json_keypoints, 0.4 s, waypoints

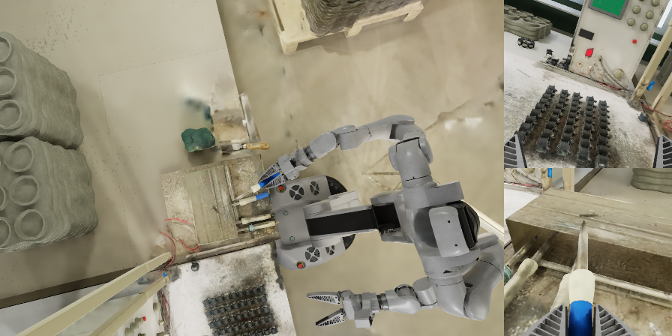R 434 -265 108, 79 26 -55, 32 -95 0, 23. L 364 253 184, 95 -1 -33, 10 -94 32, 119. Camera 523 -195 1444, -4 -11 -99, -97 23 2
{"right": {"points": [339.3, -296.3, 173.9, 427.3, -244.2, 107.6, 440.8, -284.9, 107.5]}, "left": {"points": [250.4, 254.2, 223.1, 370.6, 187.2, 206.3, 357.1, 318.0, 161.8]}}

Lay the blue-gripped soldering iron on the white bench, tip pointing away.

{"right": {"points": [359.6, -129.9, 173.9, 456.0, -95.5, 110.5, 460.8, -114.9, 110.4]}}
